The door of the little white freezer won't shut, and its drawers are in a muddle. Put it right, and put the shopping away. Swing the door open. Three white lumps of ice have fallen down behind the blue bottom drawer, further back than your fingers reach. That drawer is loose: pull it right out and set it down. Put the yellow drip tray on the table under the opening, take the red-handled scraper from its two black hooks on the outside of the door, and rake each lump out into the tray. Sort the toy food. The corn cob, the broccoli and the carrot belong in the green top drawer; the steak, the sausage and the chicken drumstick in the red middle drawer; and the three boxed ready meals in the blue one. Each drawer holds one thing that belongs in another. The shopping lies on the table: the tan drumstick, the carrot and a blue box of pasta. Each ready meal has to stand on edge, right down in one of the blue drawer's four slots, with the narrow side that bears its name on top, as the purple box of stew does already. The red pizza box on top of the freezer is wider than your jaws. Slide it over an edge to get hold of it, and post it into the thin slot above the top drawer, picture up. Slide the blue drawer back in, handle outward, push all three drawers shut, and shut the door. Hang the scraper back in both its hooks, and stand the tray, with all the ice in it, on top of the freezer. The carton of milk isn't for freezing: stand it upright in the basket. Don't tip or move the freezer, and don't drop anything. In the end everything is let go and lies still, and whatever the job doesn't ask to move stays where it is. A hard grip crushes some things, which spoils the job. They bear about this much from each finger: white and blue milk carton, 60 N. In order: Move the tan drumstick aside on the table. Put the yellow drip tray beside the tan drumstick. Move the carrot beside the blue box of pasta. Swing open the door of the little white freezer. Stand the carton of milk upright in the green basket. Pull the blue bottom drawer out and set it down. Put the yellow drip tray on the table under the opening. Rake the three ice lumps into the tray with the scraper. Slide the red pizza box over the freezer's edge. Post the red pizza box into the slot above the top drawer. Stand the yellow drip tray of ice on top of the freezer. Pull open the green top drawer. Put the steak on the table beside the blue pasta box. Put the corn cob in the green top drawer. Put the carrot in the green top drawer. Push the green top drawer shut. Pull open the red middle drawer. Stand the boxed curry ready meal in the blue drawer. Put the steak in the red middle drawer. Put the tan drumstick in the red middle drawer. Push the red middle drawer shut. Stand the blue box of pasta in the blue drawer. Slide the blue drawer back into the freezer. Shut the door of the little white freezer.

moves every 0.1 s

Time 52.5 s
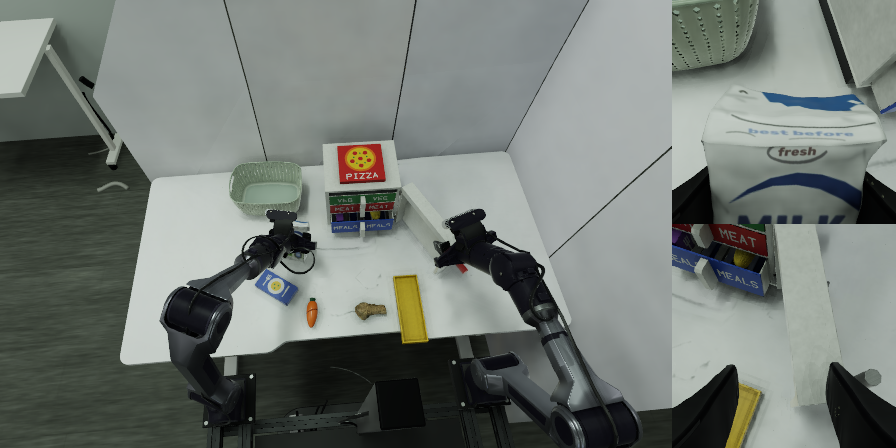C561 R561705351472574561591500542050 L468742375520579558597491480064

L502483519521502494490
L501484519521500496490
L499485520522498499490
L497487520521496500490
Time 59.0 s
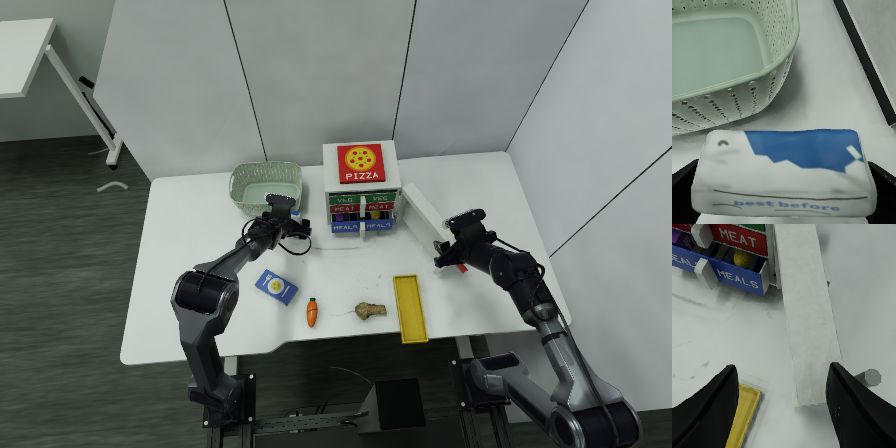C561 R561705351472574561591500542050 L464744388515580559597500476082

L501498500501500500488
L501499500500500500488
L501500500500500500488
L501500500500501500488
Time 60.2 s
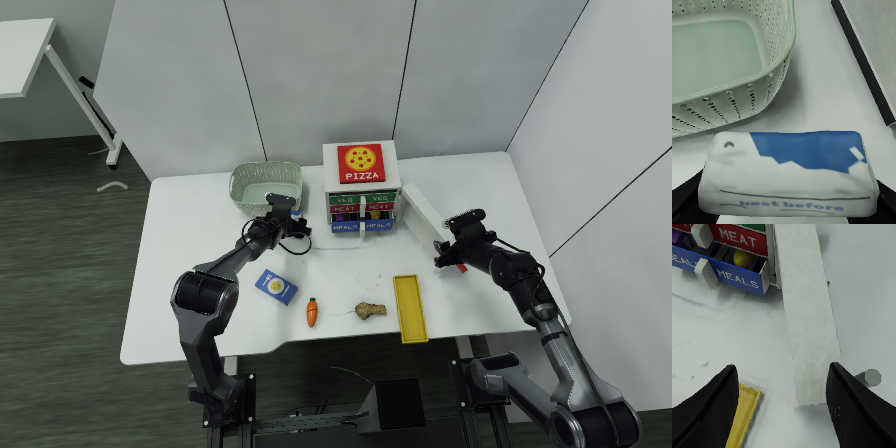C561 R561705351472574561591500542050 L464744388515580559597500475064

hold
L499482500
L499465500
L500445500
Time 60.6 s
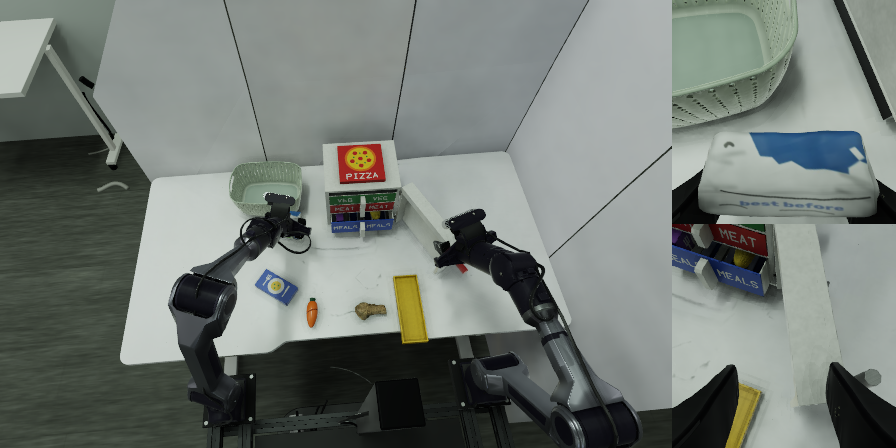C561 R561705351472574561591500542050 L464740386514582556597499476064

L501427504503501500500
L500419507504501500500
L499419507504500500500
L491439517503498500500
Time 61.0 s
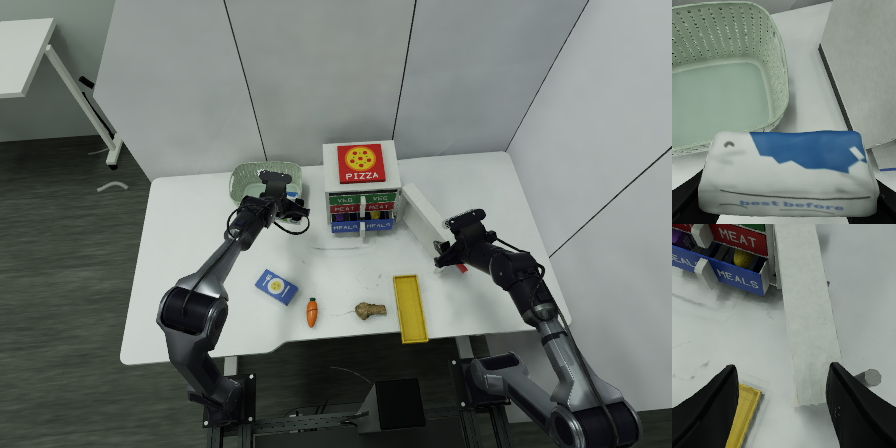C561 R561705351472574561591500542050 L464718388515581557597499476064

L484458526502497500500
L479471534502496500500
L476483538501495500500
L476488539501495500500
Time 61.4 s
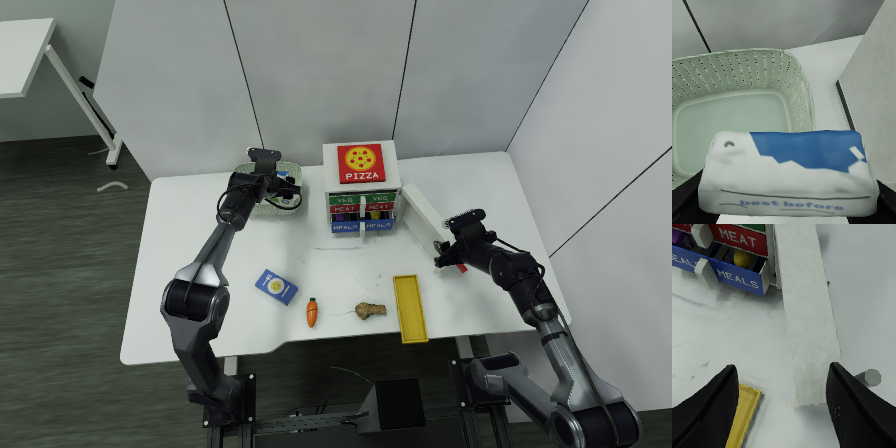C561 R561705351472574561591500542050 L458710399512580558598499481064

L476489540502495500500
L483490528502497501500
L483489528502497501500
L481488532502496500500
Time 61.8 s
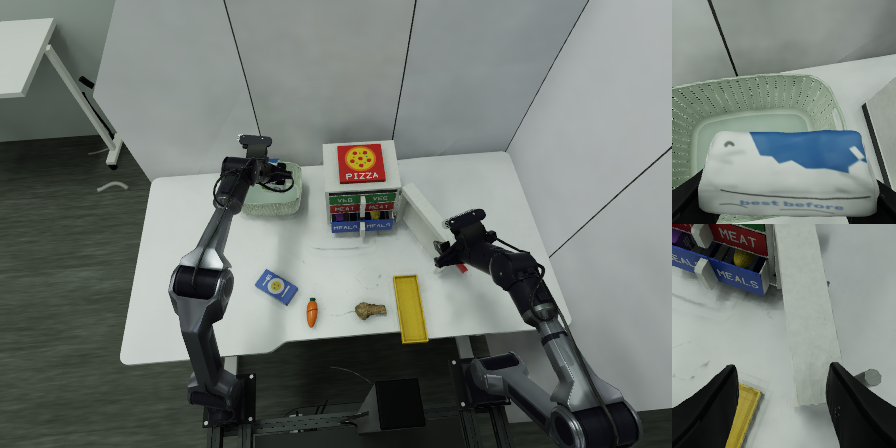C561 R561705351472574561591500542050 L452710409509581558599499485064

L479487538503496500500
L482489528503496500500
L486504519503498501500
L491519513502498501500
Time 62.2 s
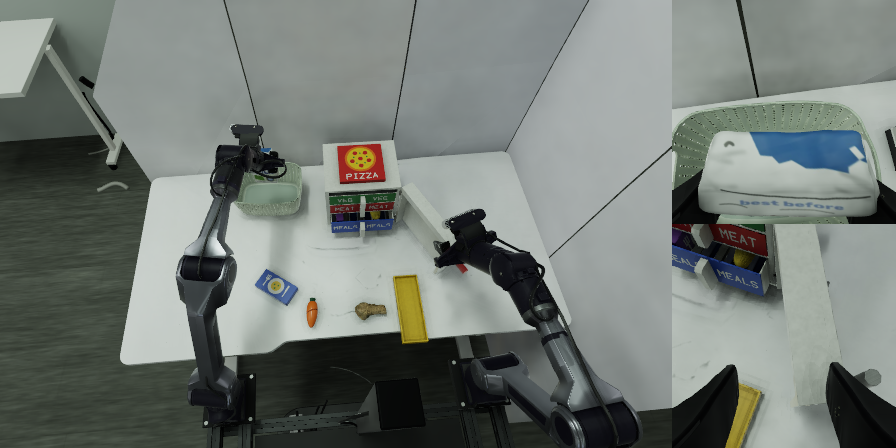C561 R561705351472574561591500542050 L446712417507581558599499490064

L493520512503499501500
L495526511503499500500
L496530508504500500500
L496525507505500500500
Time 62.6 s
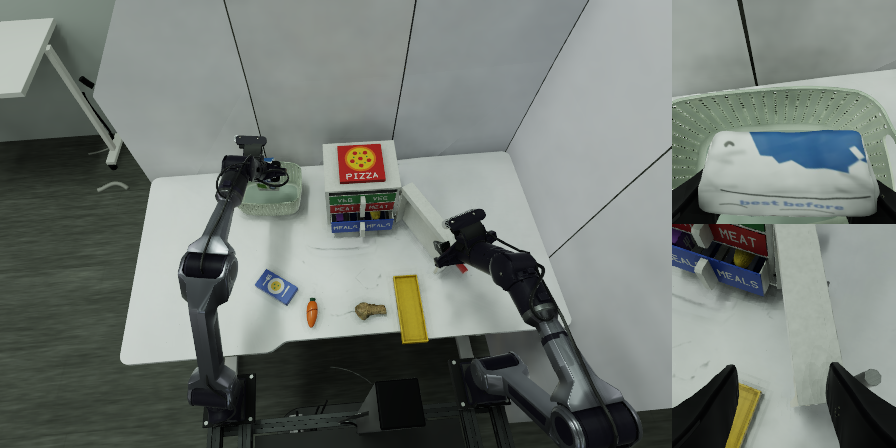C561 R561705351472574561591500542050 L446724418507582557599499490064

L497525507505500500500
L497521508505500500500
L498518508505500500500
L498508507505500500500
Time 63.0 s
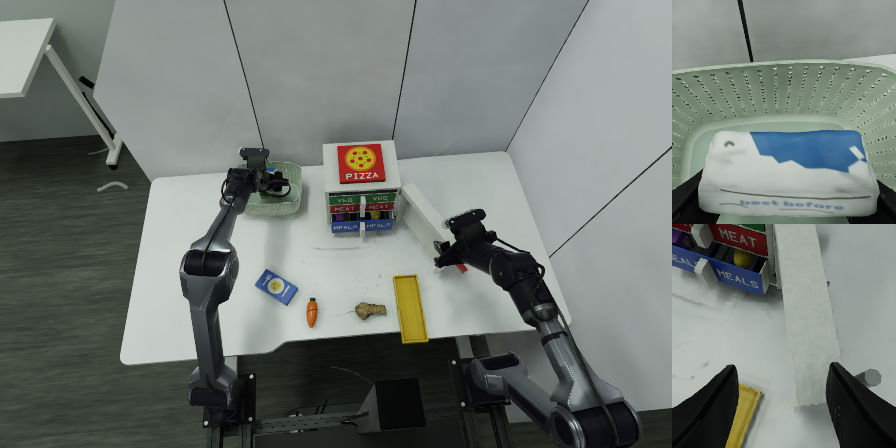C561 R561705351472574561591500542050 L446735418507582557599499490064

L497498507504500501500
L497491507504500500500
L498489507505500500500
L498488507505500500500
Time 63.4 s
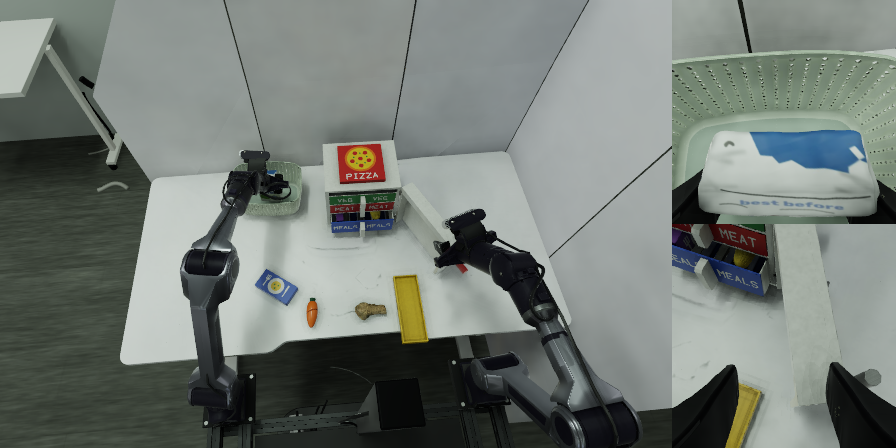C561 R561705351472574561591500542050 L446737418507582557599499490064

L498494507505500500500
L497501506504500501500
L498506504
L498507502
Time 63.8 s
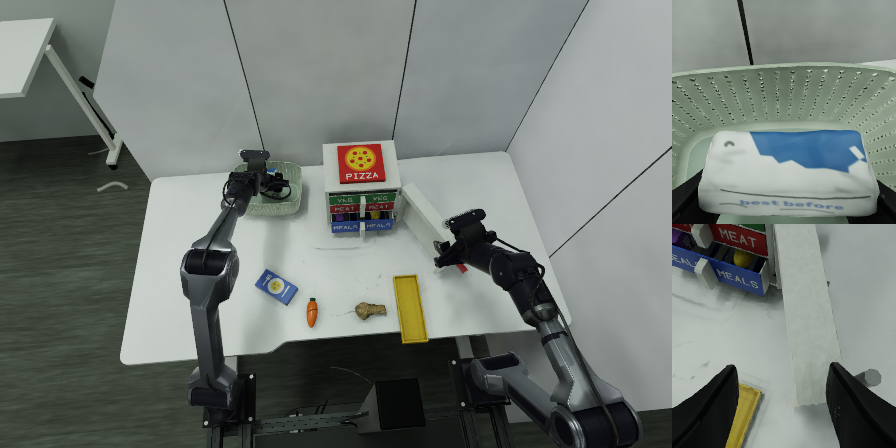C561 R561705351472574561591500542050 L446737419507580560600499490064

L498508501
L498508501
L499508501
L499509501
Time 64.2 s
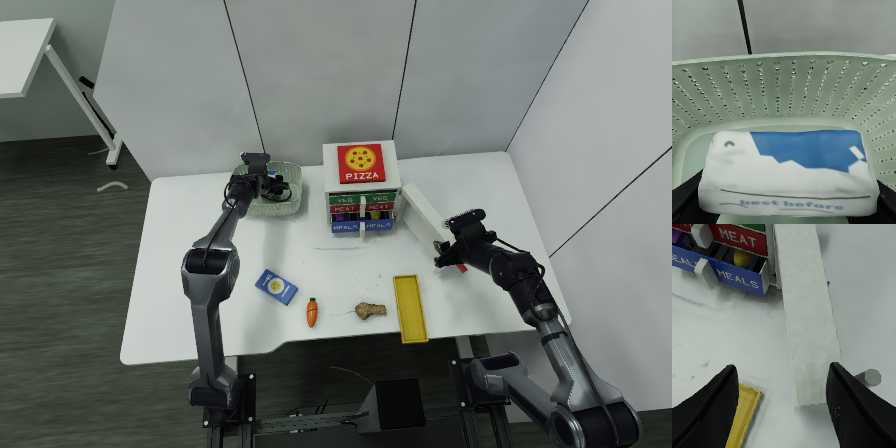C561 R561705351472574561591500542050 L446740419507580560600499490064

L498509501
L499507501
L499503501
L499501501
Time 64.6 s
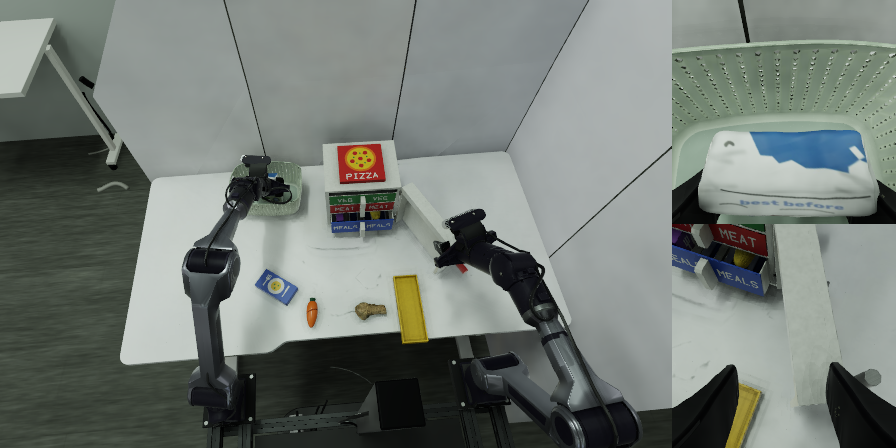C561 R561705351472574561591500542050 L446742419507580560600499490064

L499499501
L499499501
L499499501501500500528
L499500501500500500528
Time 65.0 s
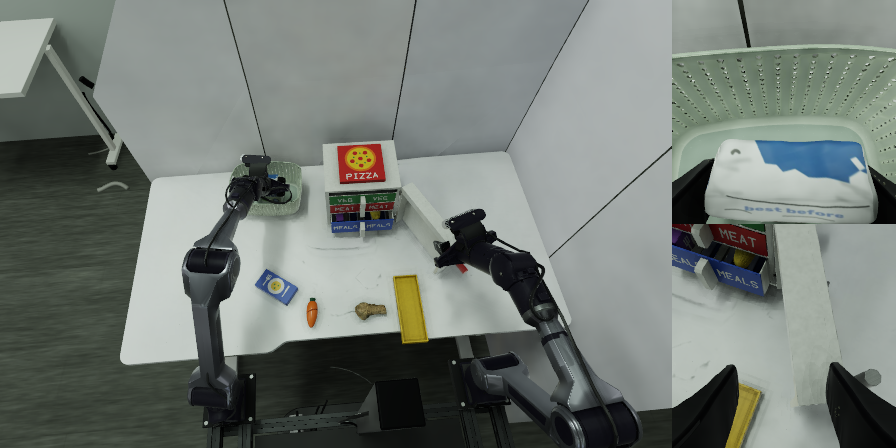C561 R561705351472574561591500542050 L446741420507579561600499490082

L499501500500500500517
L498504498
L499504498
L499504498
L499504498
L499503498
L500503498
L500503498
